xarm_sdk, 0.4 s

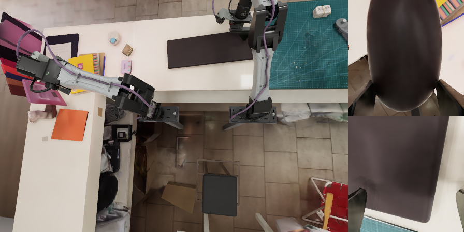R 416 -187 12, -28 13 -95, 96 9 -27, 86. L 108 545 230, 33 58 -75, 87 -49 1, 59. Camera -123 5 856, 13 16 -98, 3 -99 -16
right.set_servo_cartesian([415.5, -187.4, 11.7, -163.9, -8.4, 92.8])
right.set_gripper_position(842)
left.set_servo_cartesian([107.8, 545.4, 230.4, 179.4, -41.8, 61.3])
left.set_gripper_position(572)

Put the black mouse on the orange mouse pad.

right.set_servo_cartesian([418.3, -189.8, 14.9, -164.7, -7.9, 93.0])
right.set_gripper_position(849)
left.set_servo_cartesian([69.5, 588.6, 202.2, 177.5, -34.5, 76.0])
left.set_gripper_position(171)
